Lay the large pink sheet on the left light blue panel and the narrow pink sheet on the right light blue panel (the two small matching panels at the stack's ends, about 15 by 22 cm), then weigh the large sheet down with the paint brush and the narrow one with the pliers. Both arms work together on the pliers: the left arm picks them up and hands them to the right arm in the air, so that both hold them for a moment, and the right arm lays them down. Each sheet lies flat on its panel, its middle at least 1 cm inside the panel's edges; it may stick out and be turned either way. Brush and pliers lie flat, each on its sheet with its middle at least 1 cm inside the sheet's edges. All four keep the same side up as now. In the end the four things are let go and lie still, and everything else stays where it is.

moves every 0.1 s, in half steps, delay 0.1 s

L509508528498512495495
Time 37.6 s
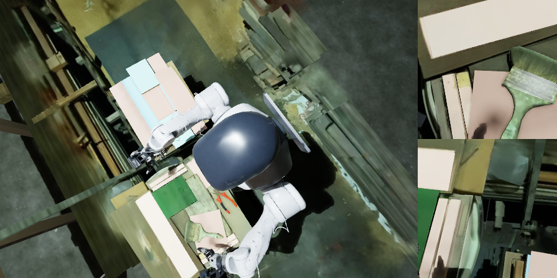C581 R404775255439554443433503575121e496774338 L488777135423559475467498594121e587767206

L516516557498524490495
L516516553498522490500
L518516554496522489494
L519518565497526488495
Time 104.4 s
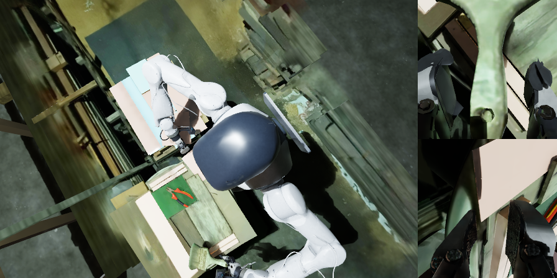C581 R462822280541571443541430442025e441710360 L513785132433574504510504599055e618722174

hold
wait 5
R500516489
R500532476
R503524484
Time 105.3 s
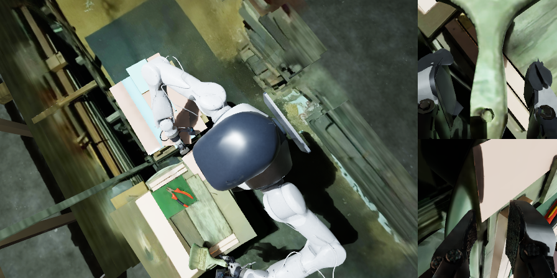C581 R462824278541571443541430442025e440711358 L513785132433574504510504599055e618722174

R504522491
R501526487
R502520490
R503518497
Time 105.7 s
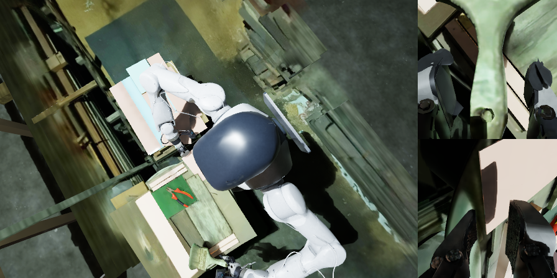C581 R462828275541571443541430442025e437715352 L513785132433574504510504599055e618722174

R501518498
R502512501
R504504495
R507502490
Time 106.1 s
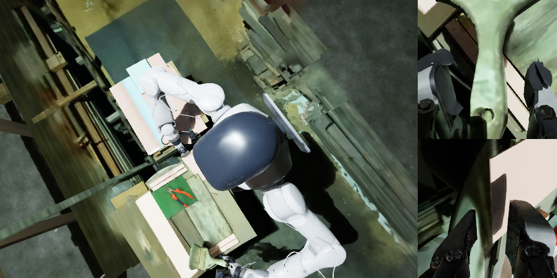C581 R462831275541571443541430442025e436716350 L513785132433574504510504599055e618722174

R509500491
R510500491
R509500491
R509500489
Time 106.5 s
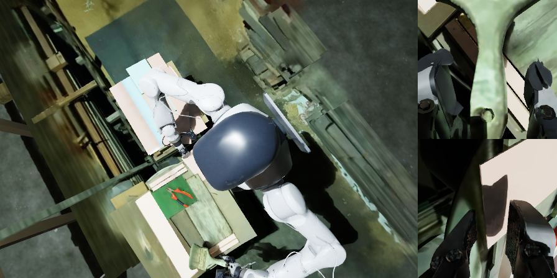C581 R464831273541571443541430442025e436717349 L513785132433574504510504599055e618722174

R507500494
R505500498498498499476
R502500501498500499476
R499502502500500500488
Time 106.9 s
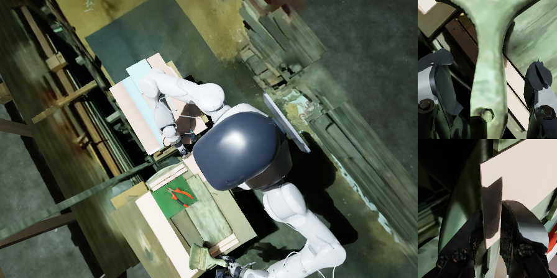C581 R465831272541571443541429443014e436717348 L513785132433574504510504599055e618722174

R500500500502500501488
R500500500502500501488
hold
hold
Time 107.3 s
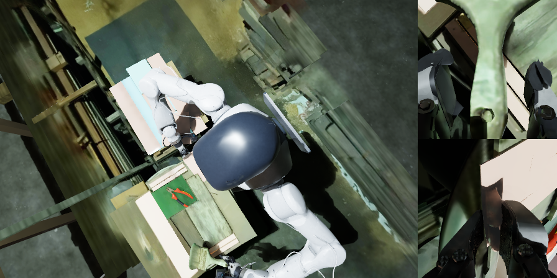C581 R465831272541571443541430442013e436717348 L513785132433574504510504599055e618722174

hold
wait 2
R487494518
R474488534
R465488544
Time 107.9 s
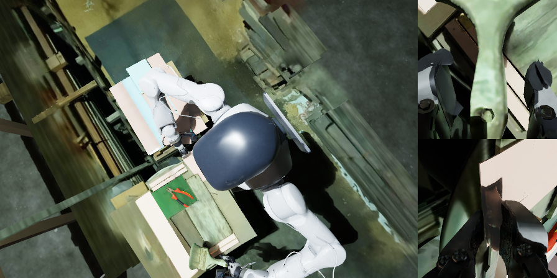C581 R464830274542571443542429443013e436716349 L513785132433574504510504599055e618722174

R462488540
R464486541
R463486543
R463484543
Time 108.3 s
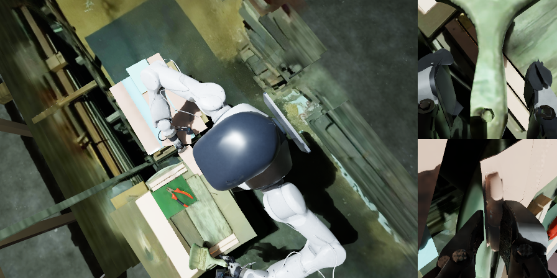C581 R457827282542571443542429443013e439713356 L513785132433574504510504599055e618722174

R464484541
R470458533
R476432524
R477414516
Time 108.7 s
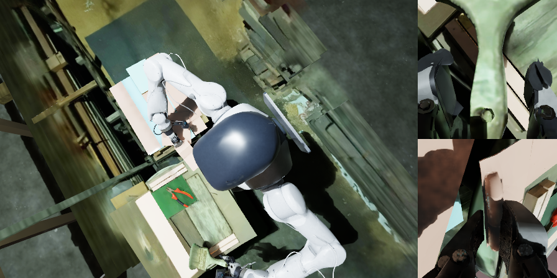C581 R452821290542571444542430442013e445710365 L513785132433574504510504599055e618722174

R476410514497504503490e584504586
R469412517495514502490e602522585
R461414520495522502490
R455422532497530501490
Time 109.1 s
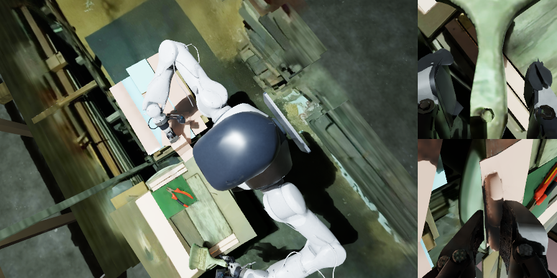C581 R447804295539571442538430440013e461710381 L513785132433574504510504599055e618722174

R450424534497536503490
R445424539497540503490
R446426542499540502490
R446434544499540502490
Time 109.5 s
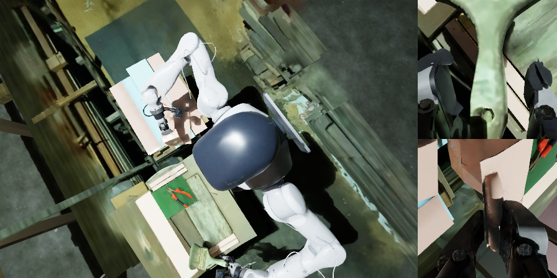C581 R437789303523571434521430432013e482715390 L513785132433574504510504599055e618722174

R447442544497540503490
R450458548498540504490
R452470549499538502490
R471482531499524502490e524490504
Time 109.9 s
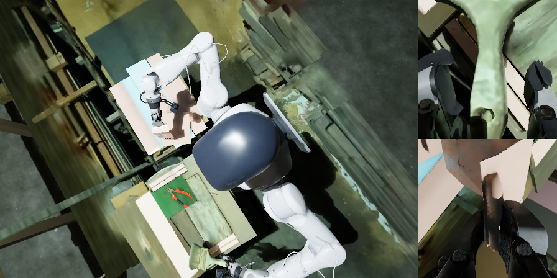C581 R427779313502571430502430429013e495718392 L513785132433574504510504599055e618722174

R467492535499524502490e520486504
R460498550501532498490
R472500538501524498490
R471498535500524500490
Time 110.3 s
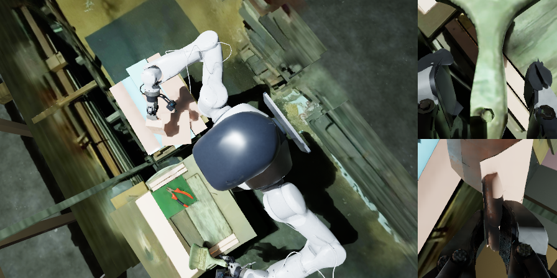C581 R419777321488571431488430430013e500717393 L513785132433574504510504599055e618722174

R459496547500534500490
R470496537499524502490
R471496535499524502490e513492501
R457496547500534500490e513492501
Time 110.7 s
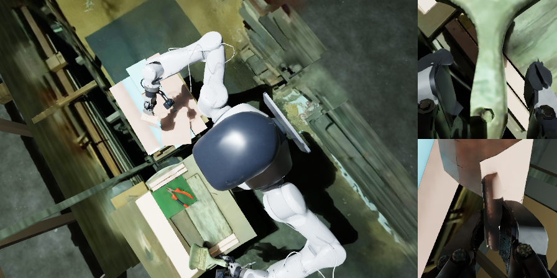C581 R413777328475571434475429434013e503718393 L513785132433574504510504599055e618722174

R474500539501524498490
R472498538500524500490
R458496549500534500490
R471496535499522502490
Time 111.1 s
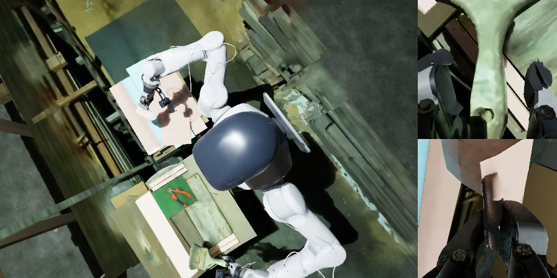C581 R405777337463571441461430440013e505717393 L513785132433574504510504599055e618722174

R469496534499522502490
R458496549500534500490e500500500
R471496535500524500490e500496500
R475500537503522499490
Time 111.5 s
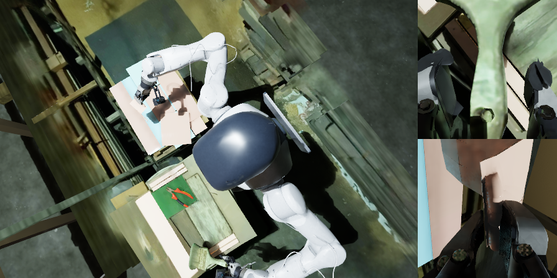C581 R398776345451571449451430449013e506719392 L513785132433574504510504599055e618722174

R462500551501532498490
R472496533500522500490
R478498534500524500490
R471500551500534500490
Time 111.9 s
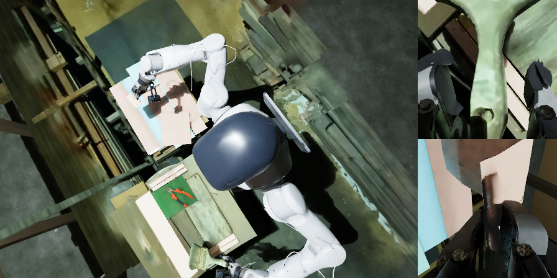C581 R392776354444572460442431458013e506721392 L513785132433574504510504599055e618722174

R470502561498538499490e500502500
R474502563498540499490e499494502
R480504565503538499490
R481504562501538498490
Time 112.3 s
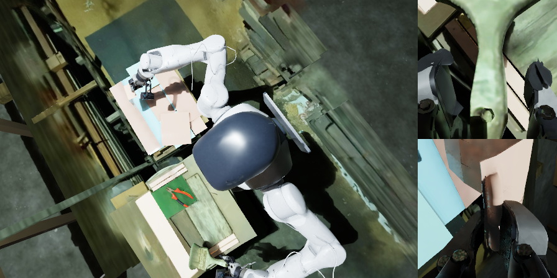C581 R386776367435572477432431476013e506722392 L513785132433574504510504599055e618722174

R481504562498540499490
R479502561497538501490e486496502
R479502556498534499490e482480507
R486506551503528497490
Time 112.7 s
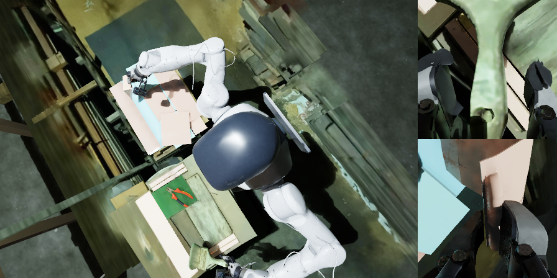C581 R382776380431573496428431497013e504725391 L513785132433574504510504599055e618722174

R487502538502524501490
R493502516500512500490e489488504
R492502512498510499490e489478506
R495504522501512498490
